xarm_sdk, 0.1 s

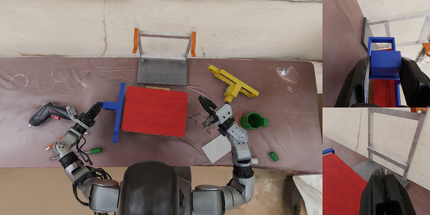R 310 -148 219, 73 67 -11, 68 -74 2, 0. L 294 248 95, 84 -54 -10, -2 -22 98, 32. Camera 158 2 860, 17 -1 -98, 4 -100 2
right.set_servo_cartesian([309.5, -147.8, 219.3, 170.3, -83.7, 52.2])
right.set_gripper_position(0)
left.set_servo_cartesian([293.6, 248.2, 95.0, 95.8, -11.1, 56.2])
left.set_gripper_position(332)

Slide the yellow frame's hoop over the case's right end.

right.set_servo_cartesian([309.6, -147.9, 219.2, 170.1, -83.6, 52.4])
left.set_servo_cartesian([291.7, 247.4, 101.5, 95.3, -9.5, 56.3])
left.set_gripper_position(0)
